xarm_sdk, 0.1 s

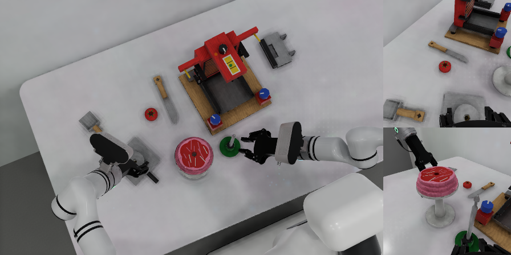R 306 12 70, 48 57 -67, 77 -64 0, 24. L 404 288 68, 25 -44 -86, -87 -50 1, 63. Camera 124 261 1420, 21 -10 -97, -44 -90 0
right.set_servo_cartesian([306.1, 11.7, 69.8, 179.6, -48.2, 50.4])
right.set_gripper_position(326)
left.set_servo_cartesian([404.3, 288.4, 68.4, 179.5, -30.4, -59.7])
left.set_gripper_position(836)

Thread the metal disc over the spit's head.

right.set_servo_cartesian([306.0, 11.8, 69.9, 179.6, -48.1, 50.4])
right.set_gripper_position(339)
left.set_servo_cartesian([404.3, 287.2, 58.8, 179.5, -30.0, -59.8])
left.set_gripper_position(847)
